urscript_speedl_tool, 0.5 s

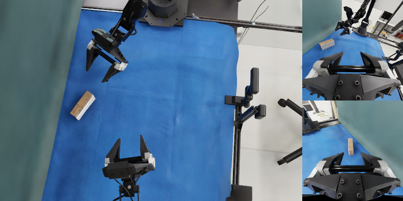R -195 1053 413, -55 41 -73, -80 0 60, 68. L -65 988 152, -3 29 96, 97 -24 10, 68. Camera 1166, 0 96 28, 100 0 0

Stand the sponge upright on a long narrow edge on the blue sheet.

speedl(in_tool([0.000, 0.001, 0.000, 0.00, 0.00, 0.00]), a=5) # right
rq_move(0) # right
speedl(in_tool([0.000, 0.000, 0.000, 0.00, 0.00, 0.00]), a=5) # left
rq_move(0) # left
